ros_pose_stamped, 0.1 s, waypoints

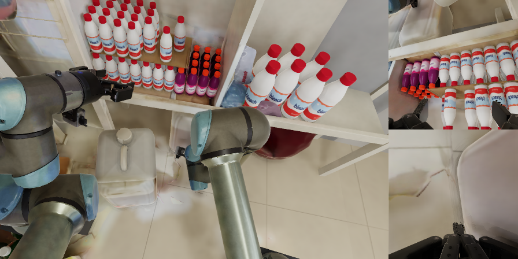R 462 -35 77, 34 -1 -94, 94 2 34, 0. L 354 235 712, 80 -18 -57, 19 98 -3, 88. Camera -6 -8 1201, 49 0 -87, 25 -96 14
right_pose: {position: {x: 0.4617, y: -0.0348, z: 0.0773}, orientation: {x: 0.691, y: 0.702, z: 0.117, w: 0.127}}
right_gripper: {position: 0.0001}
left_pose: {position: {x: 0.3543, y: 0.2354, z: 0.7124}, orientation: {x: 0.077, y: 0.884, z: -0.059, w: 0.458}}
left_gripper: {position: 0.0876}

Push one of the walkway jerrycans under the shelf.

right_pose: {position: {x: 0.4802, y: -0.0350, z: 0.0833}, orientation: {x: 0.683, y: 0.707, z: 0.128, w: 0.128}}
right_gripper: {position: 0.0002}
left_pose: {position: {x: 0.3542, y: 0.2355, z: 0.7124}, orientation: {x: 0.078, y: 0.884, z: -0.060, w: 0.457}}
